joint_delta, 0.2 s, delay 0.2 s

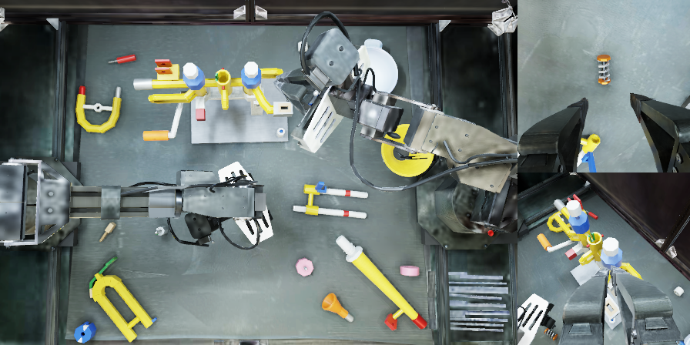R joints -19 -15 19 -23 31 32, 178 -48 313, 44 72 -54, 83 -56 -6, 0. L joints 1 26 -4 0 67 153, 3 -4 70, 0 -2 -100, 90 44 -1, 43. Camera 1 -5 857, 8 -2 -100, 0 -100 2

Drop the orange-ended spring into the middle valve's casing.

R516517489500495504500 L499499505502501504499
